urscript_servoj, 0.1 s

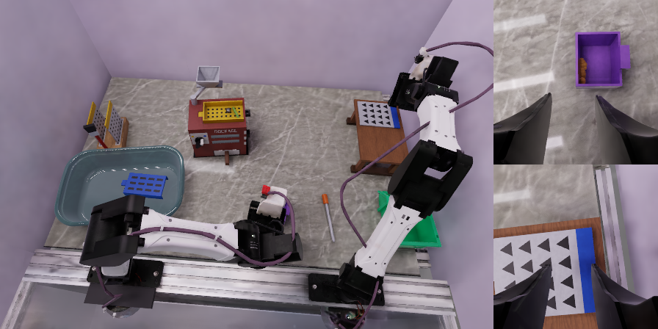R joints -21 125 114 -30 -11 -7, 554 -480 167, 76 -8 -64, -13 -99 -4, 39. L joints -84 107 73 -33 -54 -62, 160 -77 93, 83 -14 -54, -17 -99 -1, 40. Camera -104 -37 849, 49 3 -87, 7 -100 1
servoj([-0.3646, 2.1786, 1.9826, -0.5297, -0.1885, -0.1181]) # right
rq_move(139) # right
servoj([-1.4580, 1.8701, 1.2738, -0.5825, -0.9346, -1.0861]) # left
rq_move(137) # left

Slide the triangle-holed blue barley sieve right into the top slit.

servoj([-0.4104, 2.3657, 2.2464, -0.7775, -0.2970, -0.2033]) # right
rq_move(137) # right
